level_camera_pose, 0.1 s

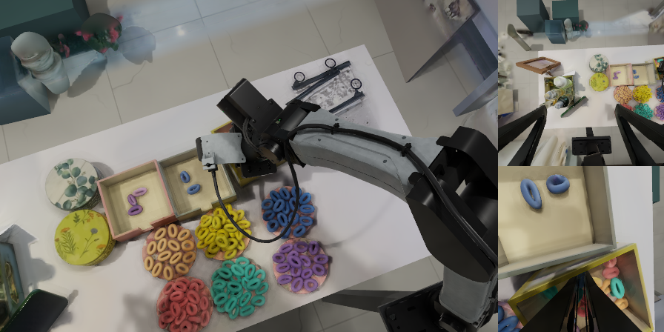R -21 733 247, -35 93 14, -18 -21 96, 11. L -377 440 -1, -16 88 45, 95 1 32, 98. Camera 759, 0 96 29, 100 0 0
R495683312465593514482479596011 L406610250484588545595501532098

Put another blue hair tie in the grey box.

R498673311461590520486473595001 L406610250484588546595501532098
